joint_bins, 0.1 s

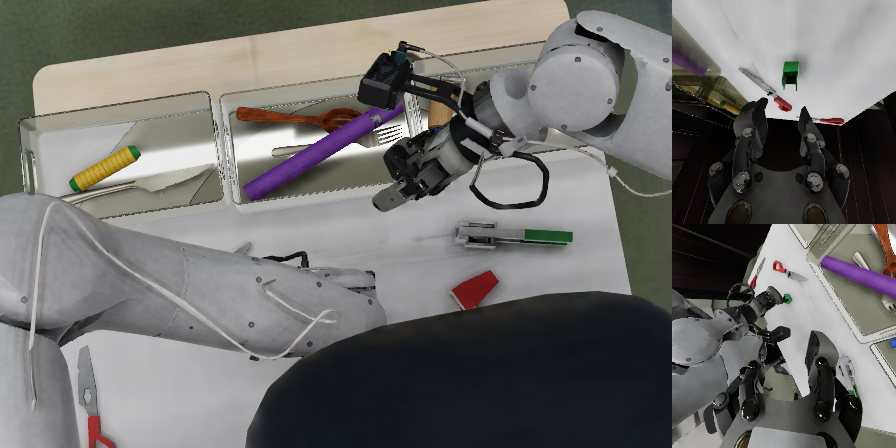R joints -11 -43 -5 -93 22 -14 53, 355 -52 244, -19 71 -68, 62 -44 -65, 56. L joints 5 -85 41 -99 25 13 -75, 252 122 95, 16 39 -91, -99 12 -13, 39. Camera 187 34 1117, 16 -2 -99, -15 -99 0

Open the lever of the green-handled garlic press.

125 131 128 124 114 128 127 118 128 128 128 128 128 128 128 85
